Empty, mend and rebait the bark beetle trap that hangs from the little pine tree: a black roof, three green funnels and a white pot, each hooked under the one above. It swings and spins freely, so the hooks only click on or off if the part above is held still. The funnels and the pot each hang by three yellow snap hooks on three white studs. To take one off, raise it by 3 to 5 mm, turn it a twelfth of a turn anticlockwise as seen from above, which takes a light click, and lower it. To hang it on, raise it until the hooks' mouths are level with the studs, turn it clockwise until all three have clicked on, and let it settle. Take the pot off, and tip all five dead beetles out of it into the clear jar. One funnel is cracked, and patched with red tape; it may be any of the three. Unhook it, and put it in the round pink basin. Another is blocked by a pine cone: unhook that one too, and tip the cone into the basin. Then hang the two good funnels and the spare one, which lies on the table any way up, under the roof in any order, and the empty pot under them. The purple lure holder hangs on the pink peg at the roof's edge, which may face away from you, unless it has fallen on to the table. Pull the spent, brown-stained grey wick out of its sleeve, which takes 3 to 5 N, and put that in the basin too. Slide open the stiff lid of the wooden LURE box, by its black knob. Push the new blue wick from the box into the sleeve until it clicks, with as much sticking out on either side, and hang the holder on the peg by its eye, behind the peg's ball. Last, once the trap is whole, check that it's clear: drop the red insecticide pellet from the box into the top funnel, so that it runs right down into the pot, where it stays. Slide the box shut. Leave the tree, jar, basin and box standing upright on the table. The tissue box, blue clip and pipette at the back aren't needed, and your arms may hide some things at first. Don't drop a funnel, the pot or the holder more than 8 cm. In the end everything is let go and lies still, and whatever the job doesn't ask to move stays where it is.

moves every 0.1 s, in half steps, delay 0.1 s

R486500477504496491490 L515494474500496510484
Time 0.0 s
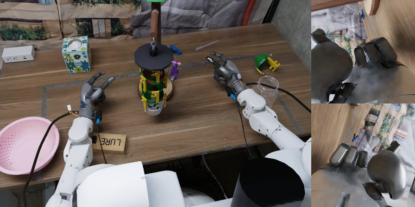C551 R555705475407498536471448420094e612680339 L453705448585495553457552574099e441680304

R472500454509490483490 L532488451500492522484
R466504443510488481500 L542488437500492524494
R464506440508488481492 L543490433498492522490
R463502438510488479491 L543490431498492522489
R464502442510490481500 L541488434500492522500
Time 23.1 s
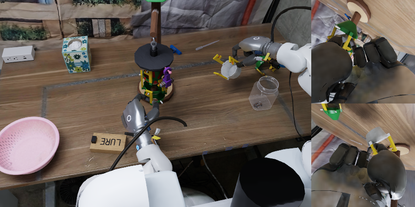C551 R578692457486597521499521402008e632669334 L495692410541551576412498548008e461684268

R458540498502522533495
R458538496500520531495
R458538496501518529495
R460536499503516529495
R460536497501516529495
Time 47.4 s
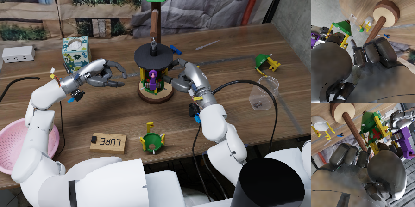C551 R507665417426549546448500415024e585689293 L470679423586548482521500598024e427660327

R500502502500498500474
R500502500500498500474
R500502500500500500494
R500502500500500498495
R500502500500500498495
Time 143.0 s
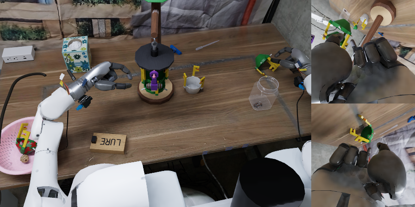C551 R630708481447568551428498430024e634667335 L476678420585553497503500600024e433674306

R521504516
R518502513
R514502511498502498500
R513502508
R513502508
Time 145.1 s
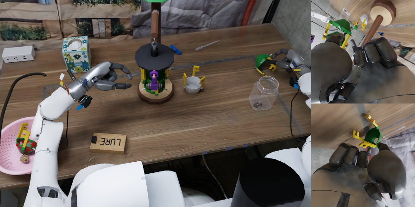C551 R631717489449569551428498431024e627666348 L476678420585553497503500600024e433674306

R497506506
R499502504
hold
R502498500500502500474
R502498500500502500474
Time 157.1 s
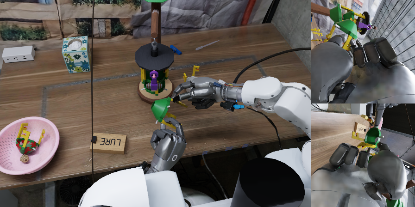C551 R515671395416539463504436423025e633670326 L506682380468494595545411510008e466675247

R541486542510496502500
R523504549518490503500 L489500502496500487495
R508514554525486507500 L481500505491500474495
R498526555525482509500 L481500503491502472495
R494528554525482509500 L484500501491504470495
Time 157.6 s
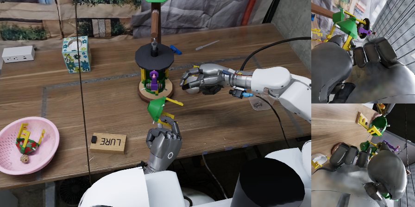C551 R521669406417542462514450415025e637666327 L503682381467502594534407514008e466675246

R493526558527482509500 L482500501491504470495
R491524557527482509500 L484498501491504470495
R491524559527482509500 L486500501493502474495e475496503
R491522559527482509500 L487500502492502476495e473496503
R491520561526482511500 L487500502492504476495
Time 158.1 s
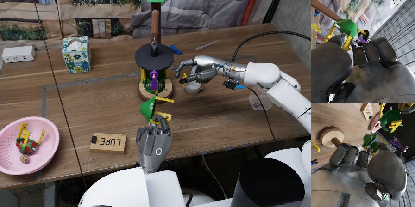C551 R519674420420545459532474409025e630669337 L497683381471518594508403521008e462673246

R490520563526482511500 L487498502494504477495
R492520564529482509500 L487502502495502475495
R492518564529482509500 L486506501493502474495
R496510544515490505500 L487508502493502472495
R498504524 L486506501493502472495
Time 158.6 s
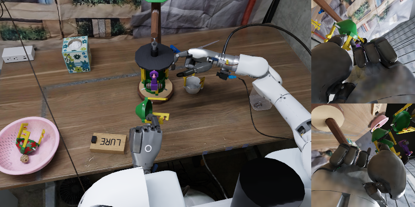C551 R517678433423548458548500412025e614670354 L493684382479531593485405528008e460672246

R501502504 L486508501491502472495e482494501
L486508501491502472495e480494500
L487510502491504470495
L487510502492504468495
L483512503492502468495
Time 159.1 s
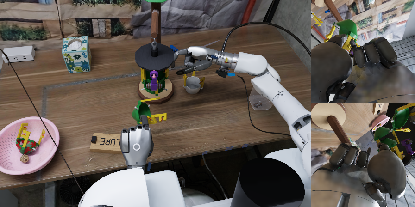C551 R517679435423548458548500412025e612669357 L489687383491543590460416537008e457671245

L481514503492502468495
L481516503490502466495
L481516503490502466495
L483516503490502466495
L481518503490502466495e515494486
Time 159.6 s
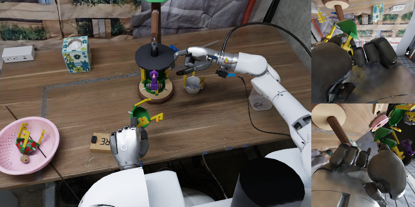C551 R517679434423548458548500412025e612669357 L485692384508552585437437544008e456670243

L483518503489502470495e519494485
L479518502491500470495
L479518502491500470495
L481518503491500472495
L484518501491502472495
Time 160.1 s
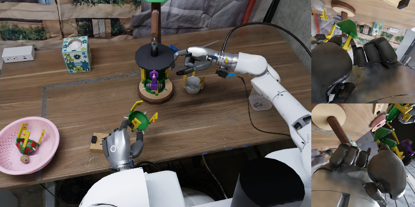C551 R517679434423548458548500412025e612669357 L481697384525555580422462550008e458669241

L484516501491502470495
L487510502495500485495e513498494
L489508502496500487495e515500495
L487512502495500483495
L486516501493500482495
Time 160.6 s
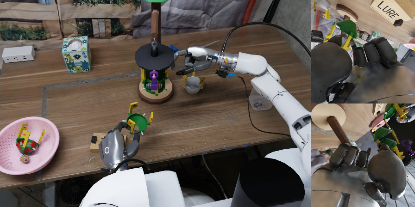C551 R517679434423548458548500412025e612669357 L479701385537553576417482553008e460668240

L487512502495502483495
L487512502495502483495
L486514501495500485495
L490512500496500489495
L494506499
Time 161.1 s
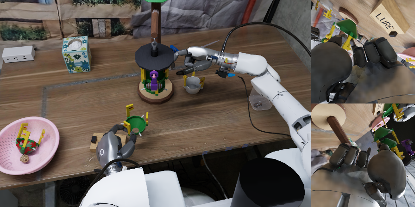C551 R517679434423548458548500412025e612669357 L476704385546550573416498554008e459668240

L496502499
hold
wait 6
R483500491
R469500480502500498500
R477498481
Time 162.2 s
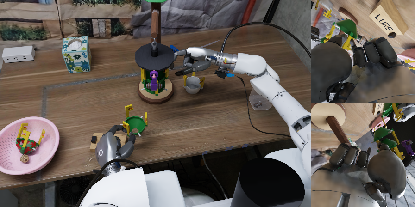C551 R515679433423549458548501412025e612670356 L476704385547550573416499554008e459668240

R481498484
R480500488
R480500488
R482500488
R485500491
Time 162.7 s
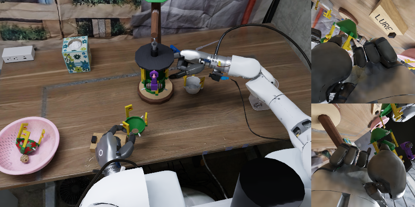C551 R510679430424550458548501412025e612671354 L476704385547550573416499554008e459668240

R485502493
R485502493
R487500494
R491500496
R492500499
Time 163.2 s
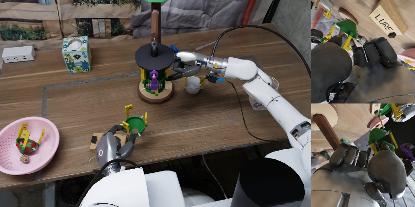C551 R507679428424550458548501413025e611672353 L476704385547550573416499554008e459668240

R496500499
hold
R500500502500502498473
R502500502500502498473
R502500502500500500495
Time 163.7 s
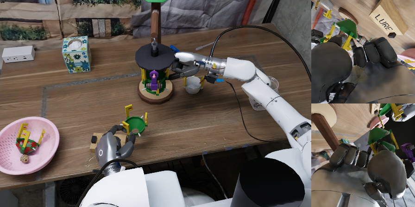C551 R506679427424550459548501412007e611673353 L476704385547550573416499554008e459668240

R503502505500500500495
R501502504500500500495
R502502502
hold
hold
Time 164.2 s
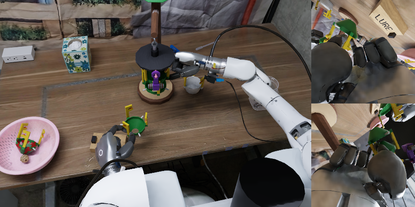C551 R506679427424550459548501413007e611673353 L476704385547550573416499554008e460668241

hold
L518502526
L536504549
L538500550
L539496554503500496495
L542498561
L532494545
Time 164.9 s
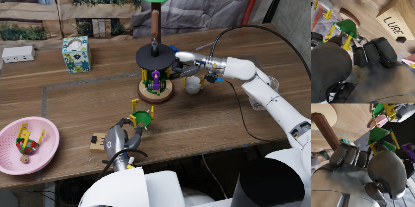C551 R506679427424550459548501413007e611673353 L482706395546550573416500554008e463675247

L529492542
L529498542
L532496545
L522494533
L518496526
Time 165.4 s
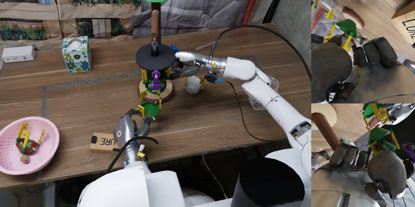C551 R506679427424550459548501413007e611673353 L489706404547550573416500554008e467681256

L518498524
L518496522
L515496519
L511496516
L512498514
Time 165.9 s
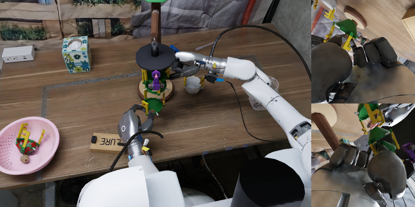C551 R506679427424550459548501412007e611673353 L492706409547549573416500554008e469683261

L512496514
L512498514
L508498510
L505498505
L504498501
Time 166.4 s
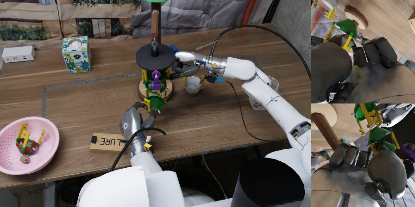C551 R506679427424550459548501412007e611673353 L493706411547549573416500554008e471684263

L504498501
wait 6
L506478499504492501495
L513458498506482503495
L517444497504486501495
L515448497
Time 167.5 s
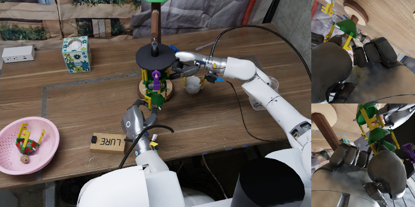C551 R506679427424550459548501412007e611673353 L494700412540549578412497548008e474684263

L505456497
L500464498
L498478500500506498495
L498486500500512498495
L489492502500522500495
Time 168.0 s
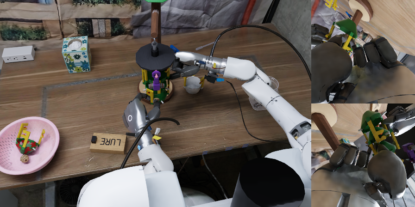C551 R506679427424550459548501412007e611673353 L496692411542548577413498549008e475684262

L485494503502528502495
L482496507502530502495
L482496507502530502495
L482498509502532502495
L484498509502532502495
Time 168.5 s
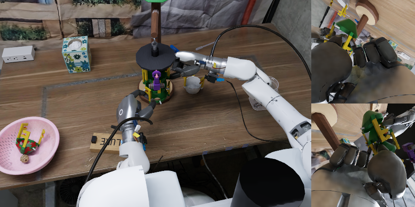C551 R506679428424550459548501412007e611672353 L494691412561547564428499569008e460682263

L484498511501530504495
L484498511501530504495
L483498513502530502495
L485498514502532502495
L492500509502516502495
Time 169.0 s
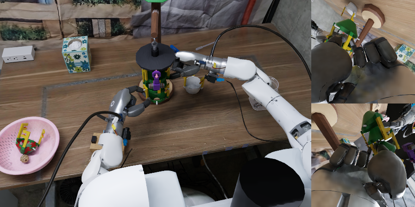C551 R506679428424550459548501412007e611672353 L492692414576547545449499586008e446679270

L493502505502498502495
L496502501502492500495
hold
hold
hold
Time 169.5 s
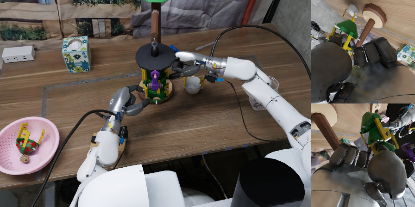C551 R506679428424550459548501412007e611673353 L492692415576548544451497587008e444679272

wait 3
R500500500500500500522
R500500500500500500522
R500498500500502500515
R501486506
R501488506
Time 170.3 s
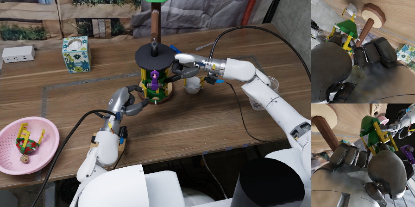C551 R506680426425551458549500413024e611673353 L491692415576548545450497587008e444679272

R502490509
R502490509
R502490509
R501488506
R526488523
R552488538
R565496547502512502500
R559504542502520500500
